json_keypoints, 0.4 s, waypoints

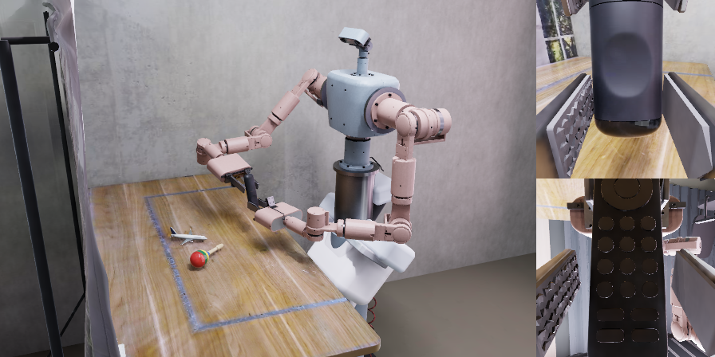R 442 -31 185, -33 89 -32, -94 -34 1, 56. L 430 0 124, 34 -94 3, -94 -34 0, 41. Camera 983 1680 873, -32 -88 -34, -94 34 0
{"right": {"points": [481.4, -137.9, 223.8, 478.2, -18.2, 184.8, 406.4, -44.3, 185.5]}, "left": {"points": [388.4, 112.2, 120.4, 401.1, -10.9, 124.2, 458.2, 10.1, 123.9]}}

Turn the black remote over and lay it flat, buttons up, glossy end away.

{"right": {"points": [482.1, -136.1, 222.9, 466.4, -20.8, 184.1, 418.4, -38.4, 184.9]}, "left": {"points": [389.1, 112.2, 121.9, 407.2, -8.9, 126.0, 453.8, 8.2, 125.8]}}
